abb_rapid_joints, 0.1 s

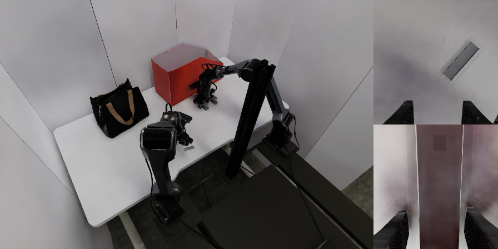R joints 17 128 -86 -4 50 17, 407 -159 13, 6 0 -100, 10 -100 0, 44. L joints -39 88 -43 -8 36 32, 216 113 87, 9 -21 -97, -91 -42 1, 36. Camera -331 437 992, 53 -35 -78, -55 -84 0
T_ROB_R: MoveAbsJ [17.0,127.7,-85.9,-3.5,49.9,16.8], vmax, fine, tool0;
T_ROB_R: g_MoveTo 43.9;
T_ROB_L: MoveAbsJ [-38.8,87.6,-43.1,-7.9,36.0,32.3], vmax, fine, tool0;
T_ROB_L: g_MoveTo 35.7;

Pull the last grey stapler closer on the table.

T_ROB_R: MoveAbsJ [17.0,127.4,-85.8,-3.9,49.2,17.0], vmax, fine, tool0;
T_ROB_R: g_MoveTo 44.2;
T_ROB_L: g_MoveTo 36.1;
